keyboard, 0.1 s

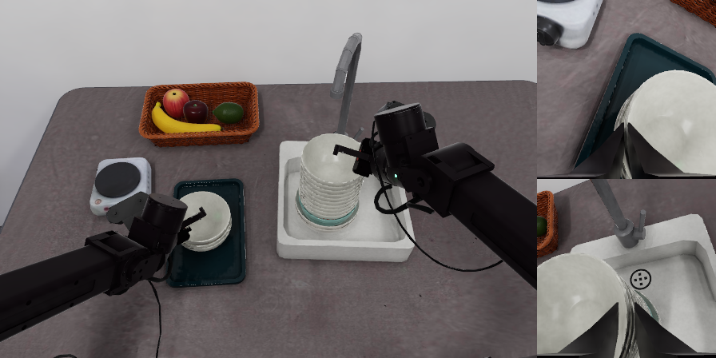R 176 563 496, -12 69 72, 95 30 -13, 11. L -194 695 441, -4 69 72, 88 -32 36, 3. Camera 781, 0 78 63, 100 1 0

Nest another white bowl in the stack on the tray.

R> x11 L> z29
